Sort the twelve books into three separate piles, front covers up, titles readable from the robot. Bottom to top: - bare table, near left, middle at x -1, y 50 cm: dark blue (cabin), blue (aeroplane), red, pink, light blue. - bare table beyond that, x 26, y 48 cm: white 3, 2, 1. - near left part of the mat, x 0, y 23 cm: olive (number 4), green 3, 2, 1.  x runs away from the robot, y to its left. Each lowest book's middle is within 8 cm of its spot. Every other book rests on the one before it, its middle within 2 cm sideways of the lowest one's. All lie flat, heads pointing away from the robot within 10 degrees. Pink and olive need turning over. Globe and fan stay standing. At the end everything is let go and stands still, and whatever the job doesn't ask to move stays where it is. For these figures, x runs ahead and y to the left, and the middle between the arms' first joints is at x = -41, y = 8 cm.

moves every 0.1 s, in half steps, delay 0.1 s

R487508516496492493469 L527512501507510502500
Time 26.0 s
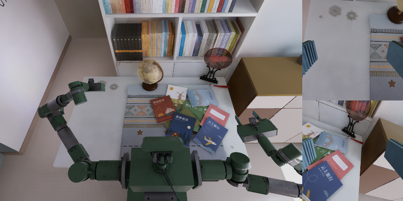C555 R624705370500537593595471512086e694712277 L412706417502583556600497502086e351702375

R470514530493484485469 L557526502515522506500
R464522538489482481484e485420473 L572536502519530507500e498510501
R461526543488478476500 L583542503520534509500e504514505
R456530547487474475500 L592544501524536514500
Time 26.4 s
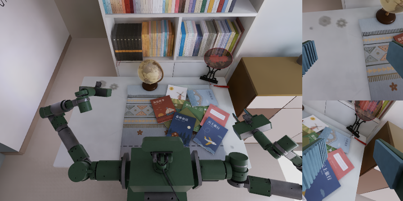C555 R618709376494543590588460525057e693702275 L424710418509575566599501485086e352704376

R450532549485472473500 L598548502527538517500
R450536549488470473500 L602548498524538519500
R450538547489470475500 L603548495524536522500
R452538540494470474500 L603544492522534526500
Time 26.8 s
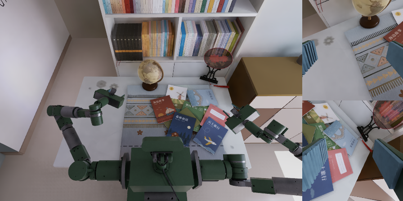C555 R606716388484555582568445549056e687679281 L447720418521560577588523458086e361709383

R454542536498468476500 L600544492519532529500
R459542529502470480500 L595540489517530530500
R462542524506472482500 L591536487516528528500
R464540519512472483500 L585536486515528527500
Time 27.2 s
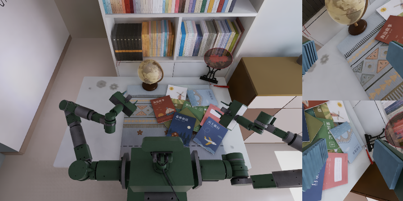C555 R599723395477557579547435560056e684669290 L465727417525555580572544447086e373710390

R469542516514472486500 L581536487515530524500
R472542513514472486500 L578536487517532520500e545524517
R472544510514472486500 L576538488518534519500e537534513
R472544507511470485500 L578544487518538519500
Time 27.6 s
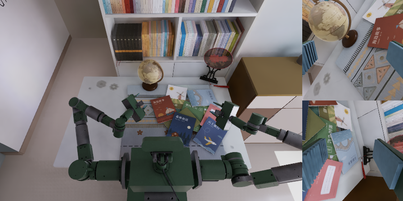C555 R593732399468552579524424560056e684668299 L482733415534549580550563440086e384711394

R475542505508468485500 L577544486521540519500
R476540499507464484500 L577546486521544522500
R475540495506462482500 L577546483519546526500
R475536489502460480500 L576542481516548531500
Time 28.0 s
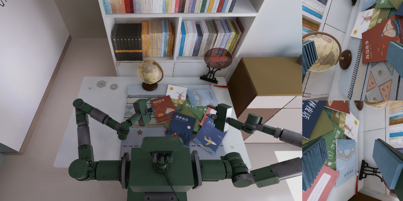C555 R588742399454552572497418557056e683666306 L500741411552543573518579441086e387715395

R473534483501458479500e408380540 L576540478511548535500
R475530479499456477500 L570536478508546538500
R475532474498454476500 L568534475506546539500e535434502
R478528474501460479500 L562528477504542536500e541428499
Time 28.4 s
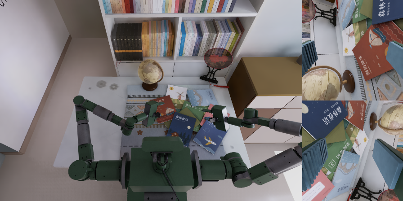C555 R582749396443560556465421550056e665645314 L515749407563553557476583449086e391707395

R478526474499462480500 L555526478500540534500
R481520477499466483500e415454545 L547522482499536530500
R485518479500470484500e427466537 L541518484498530525500
R491510489499486493500 L521512491499514514500
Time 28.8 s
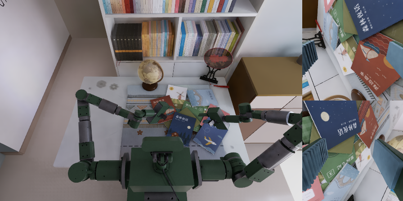C555 R579754391440569540441428537056e648634323 L527754403562568538443573462086e400692394

R495502497 L505504496
R495498497 L500506497
R496498498 L500506500
R496500498 L499506498
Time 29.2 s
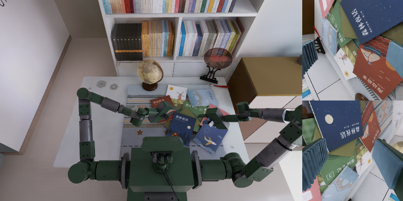C555 R578755390440571537438429535056e644632325 L529754402562570536440572465086e403687393

L499506498
L500504500
hold
hold
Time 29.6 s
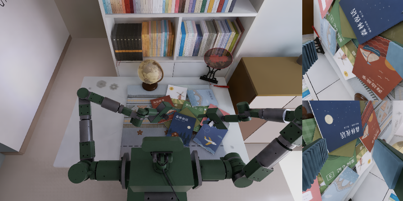C555 R578755390440571537439429535056e646634325 L529755402561570536439571465086e403687394

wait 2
R483498496509502505500 L506500498509508498500
R466496494522504510500 L509500495517516496500
R446522485510502512500 L516514492525526495500
R430550478497500513500 L524528491532534494500
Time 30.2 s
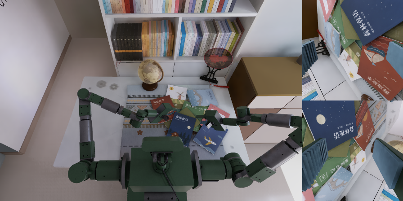C555 R573756389437565544442424529056e660646326 L530755401566566537438575477086e403690394

R438572482493500514500 L522538489527544501500
R453584484490504516500e580700584 L519542489523550509500
R475574492500508516500 L518554493516546516500
R488558495513510515500 L516568494509544524500
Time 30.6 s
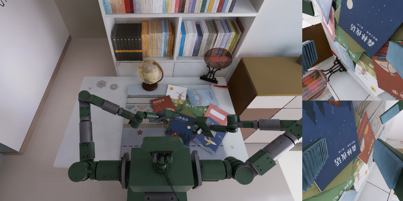C555 R561771386431559543450419531056e681682342 L535765398574562525434574514086e402695395

R500532497508508509500e534612485 L509558498504526520500
R502512496 L504546499500510513500e549466490
R500500500 L503524497499506506500
L499506498
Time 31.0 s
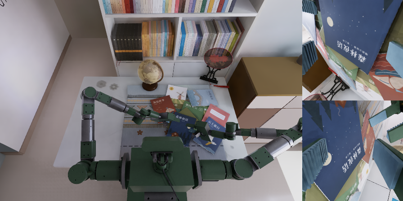C555 R560777385430553548456415530056e687704342 L536777397569571514429564528086e413684393

hold
hold
hold
R502502506 L503516503
R503502513 L504534507
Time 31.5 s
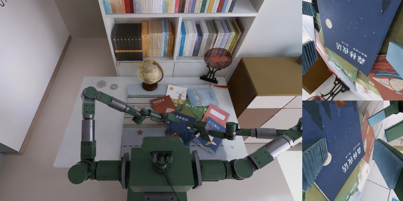C555 R560777385430553548456415530056e687704342 L537777398569571513429564529086e414684393

R502510509 L503530503
R501520502 L502520499
R500514500500500500531 L501508502
R499504498498500501531
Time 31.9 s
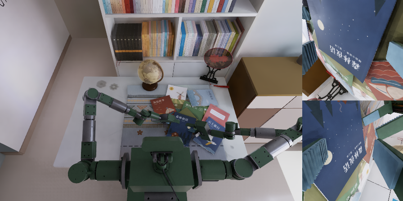C555 R560779386430553547455415529071e687705342 L537782399569571513429564528086e414689395

R500500500498500501515
hold
hold
hold
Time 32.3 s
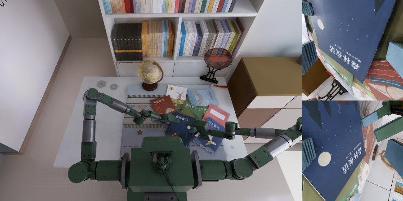C555 R560778386429552547456415528087e687705343 L537782399569571513429564528086e414690395

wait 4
R500504500 L499504498
R500506500 L499508498
L500506500
hold
hold
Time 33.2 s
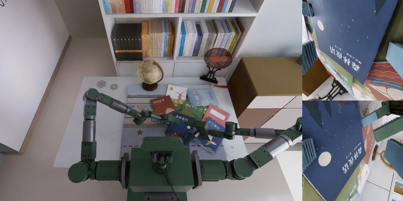C555 R559778387429552547456415528086e687706343 L537783398569571513429564529086e413691395

hold
R500504500
R500508500
R502506499
R503502500
R503502500
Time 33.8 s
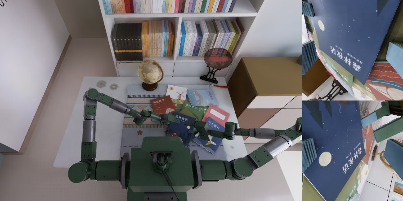C555 R559779387428551547456414527084e687707343 L537783398569571513429564529086e414691395

hold
L502498499
L504496499
L509498498
L513498494
L515500493
L515500493
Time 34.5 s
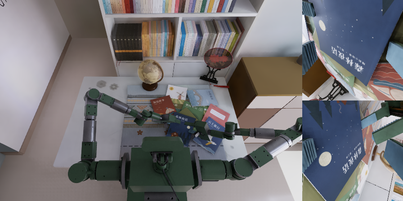C555 R559779387428551547456414527084e687707343 L539783398569571514429564529086e415691395

L507496496498498494500
L502494499495498488500
L499496498493500488500
L497496500494500490500
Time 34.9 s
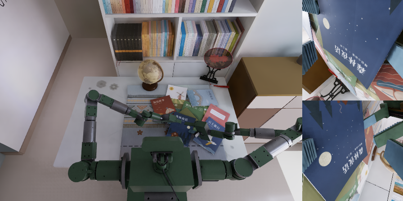C555 R559779387429551547456414527084e687707343 L540782398573568513432568528086e412697397

L498494501494500487500
L497494500493500485500
L497494500494500487500
L497492500496500485500
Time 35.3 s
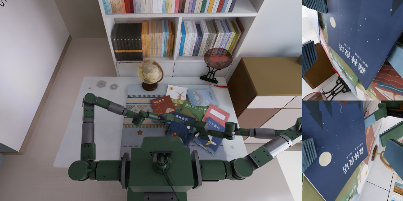C555 R559779387429551547456414527084e687707343 L540781398579561510439575524086e404707398

L499492498494500484500
L500494500493498485500
L500494500493500485500
L502492499493500485500
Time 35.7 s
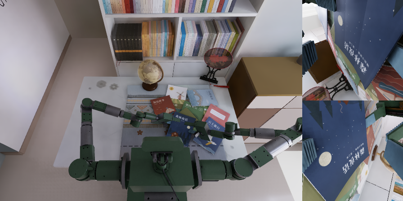C555 R559779387429551547456414527084e687707343 L540779398585552508448583521086e397720397

L506490498493500485500
L509488495492500481500
L515490493494500484500
L519496492495500491500
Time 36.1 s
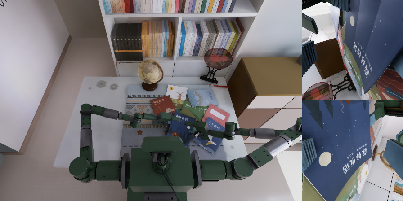C555 R559779387429551547456414527084e687707343 L541777398591541505459590516086e393731395

L522496489
L524498488
R501492502500500500470 L513500494500500500460
R501484502500500500470 L503500497500500500460
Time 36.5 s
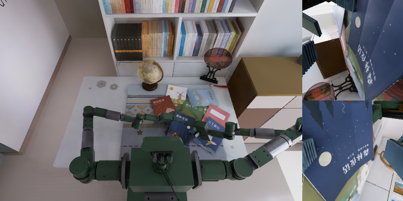C555 R560779386429552547456415528077e687706342 L545776396592539505461591515078e395737395

R502482499500500500485 L500500500500500500460
R503482497 L498500501499500498460
R515478490 L498500501500500500462
R524476482 L499502498500500500480
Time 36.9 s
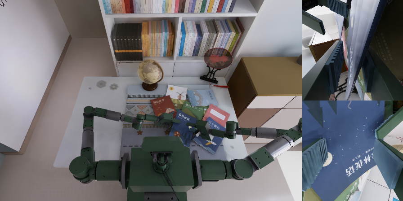C555 R562777386430553547456415530056e688702340 L545777396592539505461591515012e395737395

R531474482
R533472480
R531474482 L498502501
R528476484
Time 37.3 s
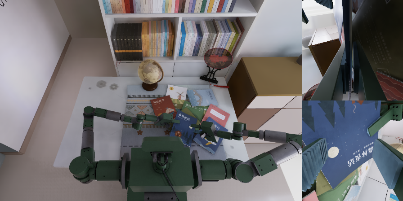C555 R568772381430553547456415530056e690694328 L545777396592539505461591515004e395738395

R515484493
R503492500
hold
hold
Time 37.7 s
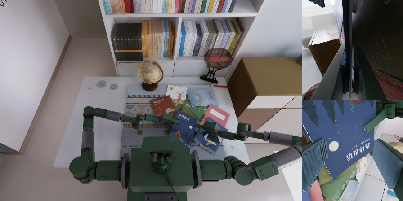C555 R571769380430553548456415529056e691688322 L545777396592538505461591515004e394737395

hold
L486476502
L471450503
L445422506
L421408508500498497497
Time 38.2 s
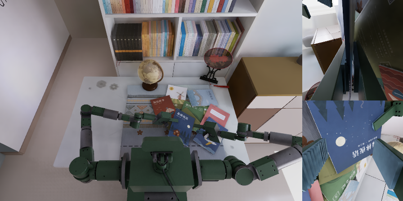C555 R571769380430553548456415529056e691688322 L540770396592538504461591515004e389731394

L391436513499496493497e387448464
L371472511498494491497
L364494512495492491497
L362500513497492490497
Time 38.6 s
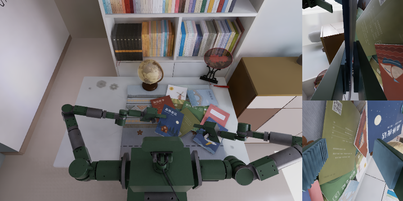C555 R571769380430553548456415529056e691688322 L517759397594534506466593512004e366721386

L364504515498494488497
L365504513498496488497
L365506513498494491497
L365508513501494492497
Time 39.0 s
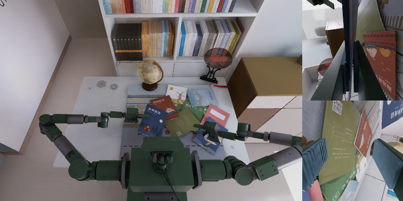C555 R571769380430553548456415529056e691688322 L484761400596526510474596508004e339717364

L367508515502492496497
L368510514503490500497
L367510512504488505497e441496388
L367510512502486509497e448506385
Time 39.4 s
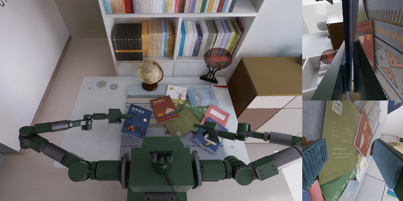C555 R571769380430553548456415529056e691688322 L459763401596524515474596508004e326714345

L365508513503486510497
L365506513503484513497
L364506512504482515497
L366506511504484515497
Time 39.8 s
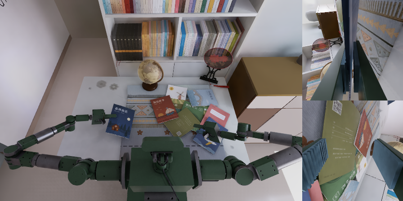C555 R571769380430553548456415529056e691688322 L429766403591533525465594504004e317718320

L377514512503486510497
L386522510502488506497
L430548504500494503497
L473572502
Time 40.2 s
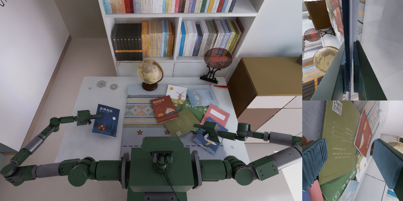C555 R571769380430553548456415529056e691688322 L404770405586538534458591503004e316729302

L484564500
L481546503
L491522502502498499540
L503504500500498500540
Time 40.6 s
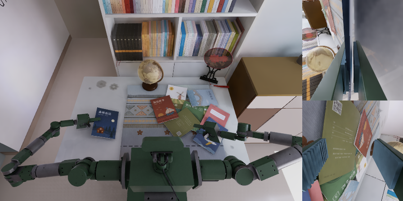C555 R571769380430553548456415529056e691688322 L400782405586538535459591502011e316729304

L507500499500500500540e499490506
L506500498500500500540
L506504498500500500532
L506502501500500500513
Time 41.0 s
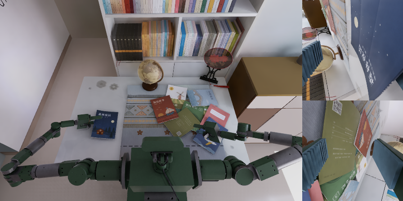C555 R571769380430553548456415529056e691688322 L401782405586538535459591502078e316728304

hold
hold
hold
hold
R509478495497500500500 L473502502502502512500
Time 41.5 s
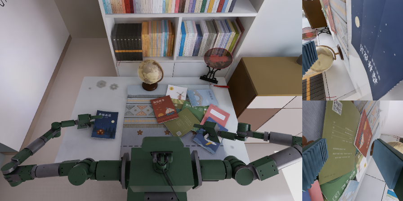C555 R571769380430553548456415529056e690686321 L402782405586538535459591502086e316728304

R516456492 L447502502501502523500
R553470466495500504500 L434504503502500530500
R586490444492502509500 L427506503503500531500
R597506438496506508500 L442470502502500522500
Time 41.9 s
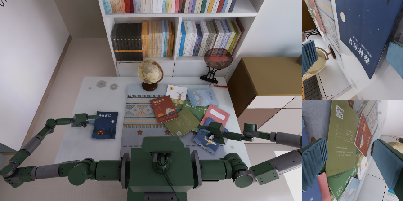C555 R579764373428553545459415533056e685670310 L391782406578552535444582503086e316729301

R597518432499510508500 L459434501500500513500
R582540439504522502500 L522426495504506507500
R566558448508532491500 L578428487505510503500
R534554472508528488500 L610454482503512500500
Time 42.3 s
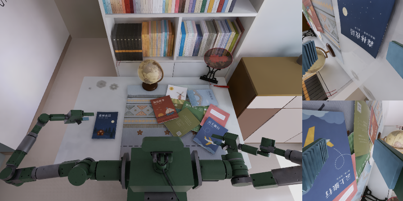C555 R599771359434552554464415538056e683668284 L389770405574559534437577504086e316728300

R510546494508522488500 L624480483503512503500
R503524500505512496500 L630494480503510503500
R498502504 L630500480501510502500
L628504479501510502500
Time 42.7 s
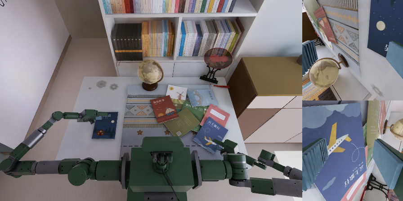C555 R601778357444552564465415539056e686684267 L420765401576559529436576512086e317720313

L630504478503510503500
L630502478503510503500
L631502479501510502500e542456622
L631502479501510502500e556452630
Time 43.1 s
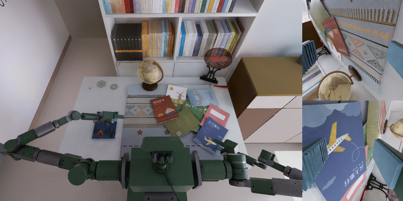C555 R601779357444552564465415539056e686684267 L444765397576559525436575516086e321709332

L633506475503512503500
L631502476504512502500
L630500478504512502500
L631502476503512503500
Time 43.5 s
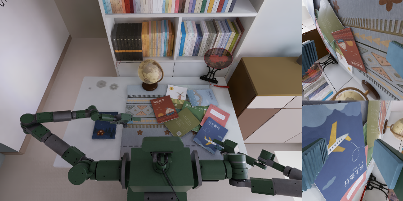C555 R601779357444552564465415539056e687684267 L473766393578560520437575521086e342692360

L631500476505512503500
Re501492507 L630502478505512503500
Re499492508 L628504479504512505500e681440536
L630504478503510503500e657474526
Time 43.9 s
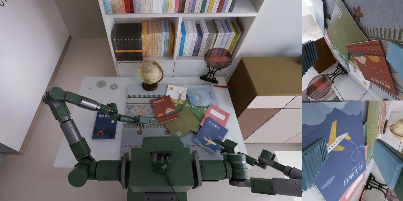C555 R602779357444552564464415538056e687684267 L502766388578560515438573527086e384663377

L630504475501510502500
L630504475503510503500
L630504475503510503500
L630506475501510502500e609524508
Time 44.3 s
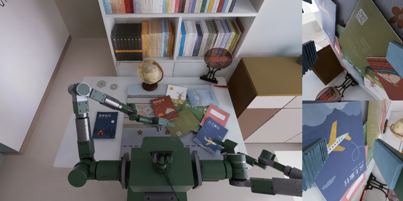C555 R602779357444553564464415539056e687683267 L530766384578561511439572533086e415661381

L630502478501510502500
L629508476500510503500
L629512476501510502500
L619536477501510502500
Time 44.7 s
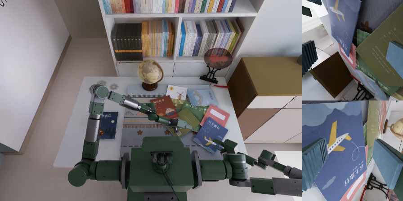C555 R602779357444553564464415539056e687683268 L559766380578562506441571539086e436668382

L607556478503512503500
L574552483501510502500
L547544484498506501500
L523524494
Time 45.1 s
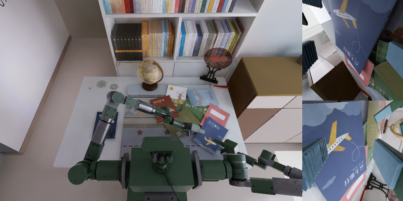C555 R602779357444553564464415539056e687683268 L578776376578563502443570543086e451683385

L505506496
hold
hold
hold
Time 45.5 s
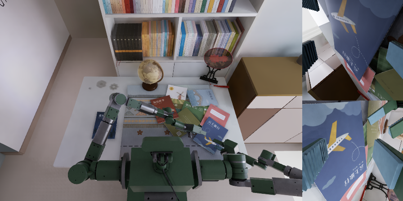C555 R602779357444553564465415539056e687683269 L580778375577563500443570543086e453687385

Re502482527
Re505468553
R500502497e504464561
R502504496e502464568
R504504502e502466574
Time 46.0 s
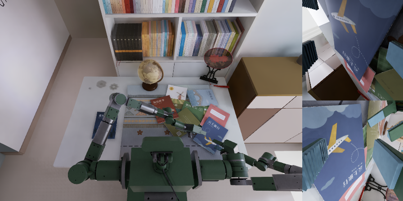C555 R601778356444553563462415537056e687678277 L580778375577563500443570543086e453687385

R508502506497506503500e501468582
R508504506497506503500e499468589
R508506506e499472595
R508504506e494472599
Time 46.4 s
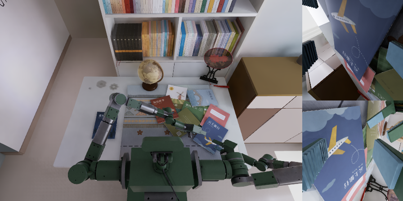C555 R600778356443552563465415539056e687673288 L580778375577563500443570543086e453687385

R507504505e492476600
R505504503
R503504503
R501500504
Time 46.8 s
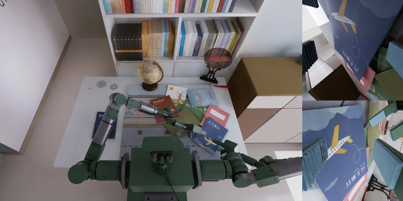C555 R601779356444553563465415540056e687670299 L580778375577563500443570543086e453687385

hold
hold
hold
R497512500 L500516500
